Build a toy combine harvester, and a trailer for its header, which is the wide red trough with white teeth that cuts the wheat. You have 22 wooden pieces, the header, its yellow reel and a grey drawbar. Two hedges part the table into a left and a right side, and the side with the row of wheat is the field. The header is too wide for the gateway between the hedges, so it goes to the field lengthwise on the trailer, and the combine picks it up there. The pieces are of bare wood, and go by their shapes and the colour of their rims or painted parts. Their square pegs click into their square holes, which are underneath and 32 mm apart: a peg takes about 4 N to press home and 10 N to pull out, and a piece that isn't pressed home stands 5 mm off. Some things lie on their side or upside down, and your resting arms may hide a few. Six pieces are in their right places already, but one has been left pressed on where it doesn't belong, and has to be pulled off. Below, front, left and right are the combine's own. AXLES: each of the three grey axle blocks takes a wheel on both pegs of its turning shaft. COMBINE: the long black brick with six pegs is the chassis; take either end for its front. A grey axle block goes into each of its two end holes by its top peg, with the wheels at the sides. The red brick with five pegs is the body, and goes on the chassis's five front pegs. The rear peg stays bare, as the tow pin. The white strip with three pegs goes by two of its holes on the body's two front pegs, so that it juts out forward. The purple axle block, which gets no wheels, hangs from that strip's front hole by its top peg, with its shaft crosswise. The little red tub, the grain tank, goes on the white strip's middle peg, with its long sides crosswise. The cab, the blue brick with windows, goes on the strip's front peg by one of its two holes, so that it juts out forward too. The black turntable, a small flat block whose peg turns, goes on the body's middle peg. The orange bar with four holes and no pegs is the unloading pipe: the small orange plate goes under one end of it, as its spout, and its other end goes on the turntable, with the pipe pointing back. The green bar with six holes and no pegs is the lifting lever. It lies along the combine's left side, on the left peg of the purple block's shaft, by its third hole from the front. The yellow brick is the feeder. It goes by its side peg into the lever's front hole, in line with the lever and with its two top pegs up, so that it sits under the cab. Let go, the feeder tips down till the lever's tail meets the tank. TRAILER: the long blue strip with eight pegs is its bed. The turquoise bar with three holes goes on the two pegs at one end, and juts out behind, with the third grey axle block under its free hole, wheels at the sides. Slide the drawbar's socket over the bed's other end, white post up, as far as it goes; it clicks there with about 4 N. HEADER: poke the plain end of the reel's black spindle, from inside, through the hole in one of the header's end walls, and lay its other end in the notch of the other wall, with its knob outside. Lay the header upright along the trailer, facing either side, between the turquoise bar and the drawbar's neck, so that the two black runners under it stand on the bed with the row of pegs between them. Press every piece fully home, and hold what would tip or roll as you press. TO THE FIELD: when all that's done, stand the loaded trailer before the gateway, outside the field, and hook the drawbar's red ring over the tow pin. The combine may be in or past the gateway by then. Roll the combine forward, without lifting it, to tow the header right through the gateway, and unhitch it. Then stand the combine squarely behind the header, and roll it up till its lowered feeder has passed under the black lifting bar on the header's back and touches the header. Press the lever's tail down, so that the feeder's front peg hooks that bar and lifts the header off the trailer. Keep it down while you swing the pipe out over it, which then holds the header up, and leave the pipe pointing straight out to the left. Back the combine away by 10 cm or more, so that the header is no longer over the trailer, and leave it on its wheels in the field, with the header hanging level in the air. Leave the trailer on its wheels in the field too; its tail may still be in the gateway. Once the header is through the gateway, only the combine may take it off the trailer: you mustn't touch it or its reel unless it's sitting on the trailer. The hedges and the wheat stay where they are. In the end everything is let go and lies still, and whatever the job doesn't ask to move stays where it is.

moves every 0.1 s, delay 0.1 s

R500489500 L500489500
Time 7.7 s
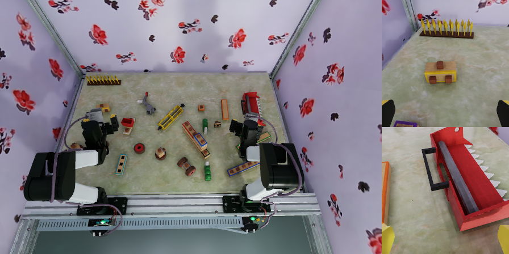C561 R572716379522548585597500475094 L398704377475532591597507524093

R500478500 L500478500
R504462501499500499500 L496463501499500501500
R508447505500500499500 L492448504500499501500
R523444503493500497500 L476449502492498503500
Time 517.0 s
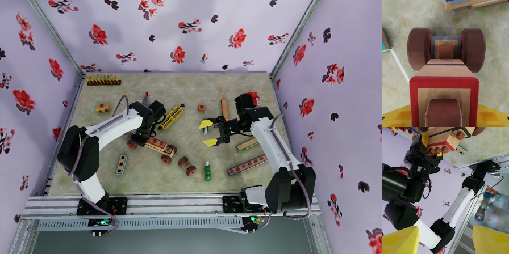C561 R511669338408539492526544414048 L447710352475597508539502592031

hold
L502501499
L503501499
L503501499
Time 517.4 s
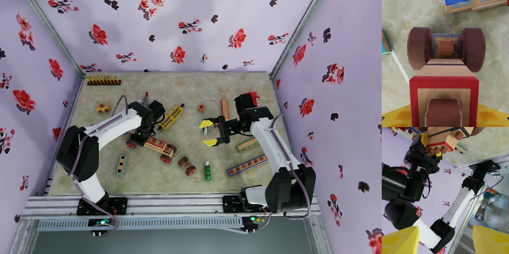C561 R511669338408539492526544414048 L447710352475597508539502592031

L503501499
L503501499
L503501499
L502501499
L502501498
L502501498
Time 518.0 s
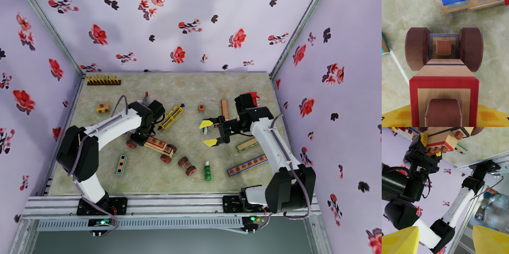C561 R511669338408539492526544414048 L447710353476597509540502592031

L502501498
L502501497
L502497498
L502493499
L502488500499500500490
L502482500
L499481502497500501490
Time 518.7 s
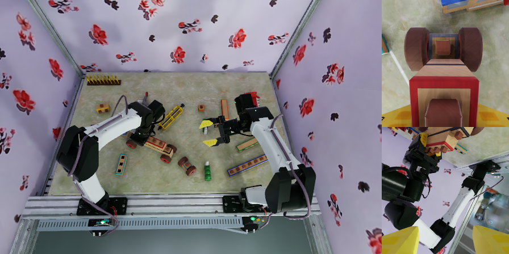C561 R511669338408539492526544414048 L447710353475596510540501592031

L497483501494500500490
L494488498491500501490
L495494494490501501490
L496497492488502502490
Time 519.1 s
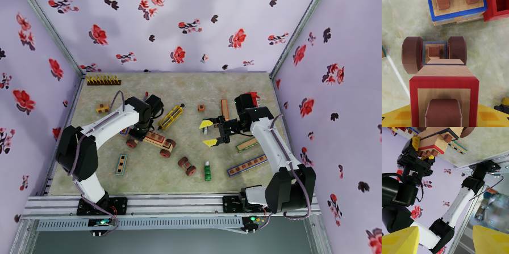C561 R511669338408539492526544414048 L445705357475596512537498593031

L496498493487503502490
L496497494487503501490
L498497493489503500490
L500497490490503500490
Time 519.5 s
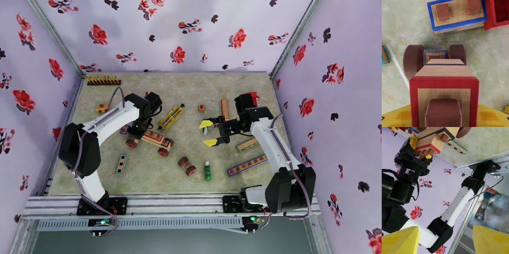C561 R511669338408539492526544414048 L443705358473596508537503593031

L503498488490503500490
L504498489491503499490
L504498489491503499490
L504498489491502499490
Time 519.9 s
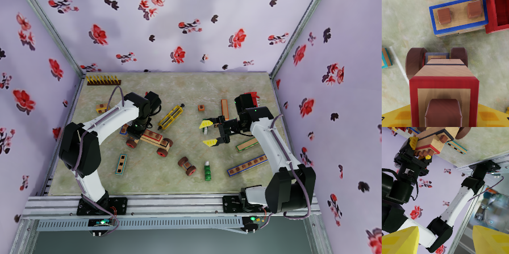C561 R511669338408539492526544414048 L442705358472596507538504593031

L504498489492502499490
L504498490492502499490
L505498490492502499490
L504498490492502499490
L504498490492502499490
L504498490492502499490
L504498490492502499490
L501499492492501499490
L498501494492500499490
L496502495493500499490
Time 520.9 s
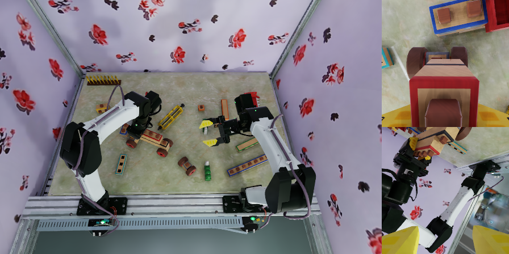C561 R511669338408539492526544414048 L443705358472596505538506592031

L494503496494499499490
L495503497495499499490
L496504497496499499490
L498506496496500499490
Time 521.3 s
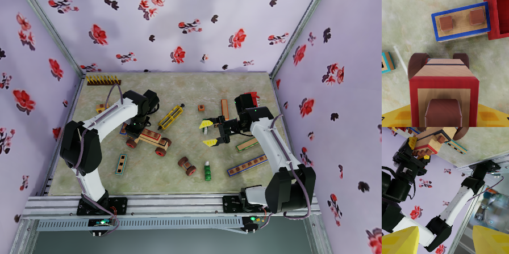C561 R511669338408539492526544414048 L440705359472596503537508593031

L500507495496500498490
L501507495496501498490
L502507495496500499490
L502507494496500499490
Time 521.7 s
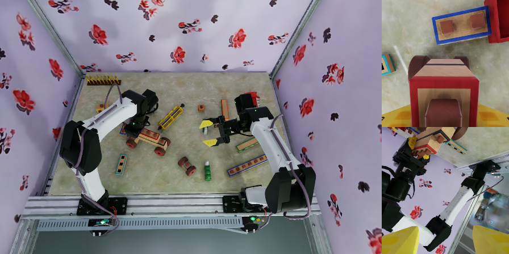C561 R511669338408539492526544414048 L440705359472596503536508593031

L502507494496500498490
L502506494496500498490
L502506495496500498490
L502506494496500498490
L502506495496500498490
L502506494496500498490
L502506494496500499490
L502506494496500499490
L502506495497500498490
L502506495497500498490
L502506495497500498490
L502506494496500499490
L503508491495501498490
L503510489494501498490
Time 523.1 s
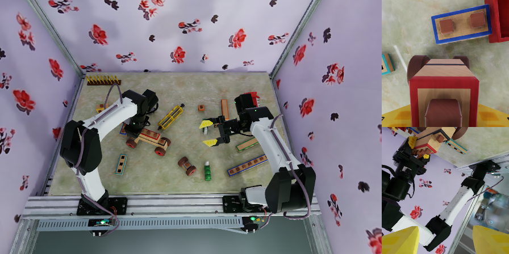C561 R511669338408539492526544414048 L440706359472596502536508593032

L503511488493501498490
L503510489494501498490
L503508491495501498490
L501504496498500499490
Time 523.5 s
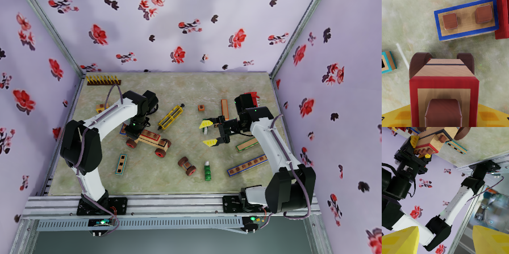C561 R511669338408539492526544414048 L440707358473596500537510593032

L500500500500500500490
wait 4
L500501499
L499502499
L499503499
L499504498
L499505497
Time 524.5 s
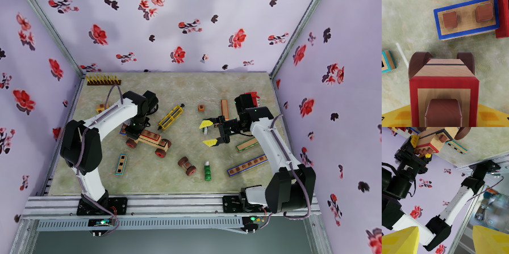C561 R511669338408539492526544414048 L440707358474597500537510593032

L498506497
L499506497
L500507497
L499506497
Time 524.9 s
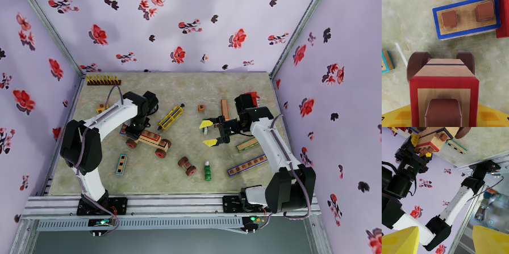C561 R511669338408539492526544414048 L440708358474597500537510593032

L499506496
L500506496
L500506496
L500506496
L500506496
L500506496
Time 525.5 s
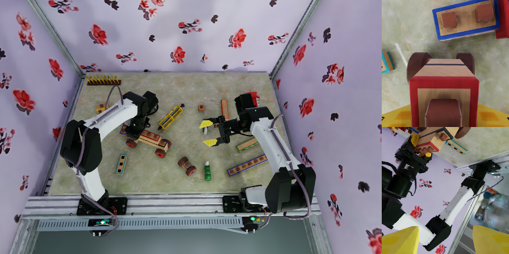C561 R511669338408539492526544414048 L440708358473596501537510593032

L501506496
L502506496
L503505495497500498490
L504505495497500497490
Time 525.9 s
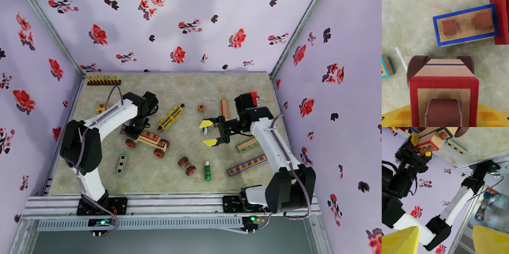C561 R511669338408539492526544414048 L439708359471596502537509593032

L504505495497500497490
L504505495497500497490
L504505495497500497490
L504505495497500497490
L504505495497500497490
L504505495497500498490
L506505495497500498490
L507505494497500498490
L508505494497500498490
L509505493497499498490
L510505493496499498490
L511505493497499498490
L512505492496499498490
L513505492496499498490
